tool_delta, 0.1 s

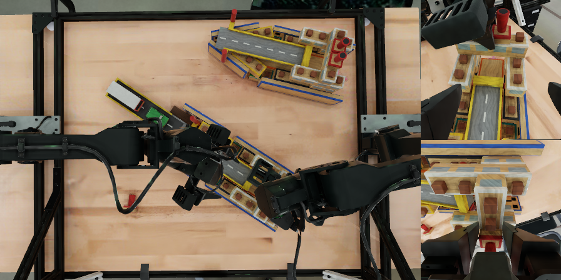R 147 691 -117, -22 93 -30, 84 2 -55, 31. L 31 651 -70, 72 57 -40, -46 -4 -89, 79. Camera 851, 0 100 2, 100 0 0

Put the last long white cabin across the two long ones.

R502502502500500500469 L494509504499496502481
